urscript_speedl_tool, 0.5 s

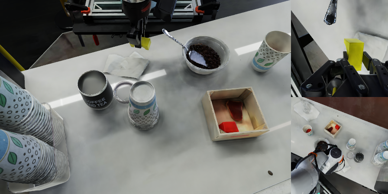R -25 447 435, 2 100 5, -26 5 -96, 31. Camera 532, -1 89 46, 100 2 0

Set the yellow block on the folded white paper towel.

speedl(in_tool([-0.003, -0.001, 0.001, 0.00, 0.00, 0.00]), a=5)
rq_move(218)
